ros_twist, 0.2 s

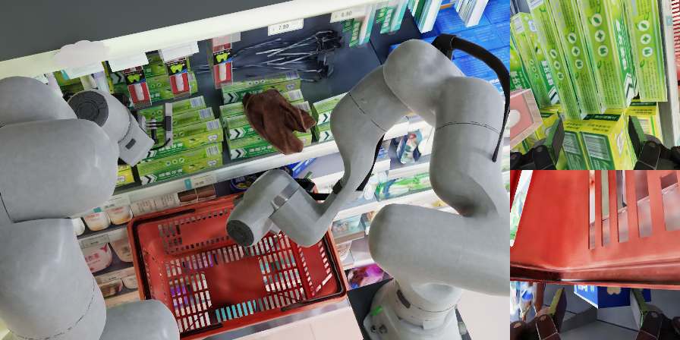R 462 -202 -164, 61 -58 -54, 68 73 -1, 77. L 503 170 110, 43 -13 -89, -88 18 -45, 77. Camera -268 113 1250, 47 -14 -87, -28 -96 0

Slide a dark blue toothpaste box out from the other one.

right_twist: {linear: {x: 0.041, y: -0.032, z: -0.024}, angular: {x: 0.02, y: 0.00, z: 0.02}}
right_gripper: {position: 0.077}
left_twist: {linear: {x: 0.000, y: 0.000, z: 0.000}, angular: {x: 0.00, y: 0.00, z: 0.00}}
left_gripper: {position: 0.078}
